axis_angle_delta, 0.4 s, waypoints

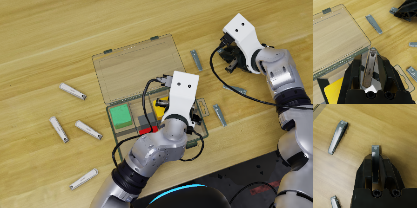R 417 -224 11, 58 34 -74, 51 -86 0, 10. L 342 -98 50, 69 -39 -61, -49 -87 -1, 23. Camera 85 38 918, 27 -8 -96, -27 -96 0

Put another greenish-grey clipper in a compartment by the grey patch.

right position: -0.1 0.2 0.7; rotation: -0.03 1.00 0.04 0.7; gripper: 0.0
left position: -0.7 3.3 2.8; rotation: -0.07 -0.10 0.99 4.9; gripper: 2.3
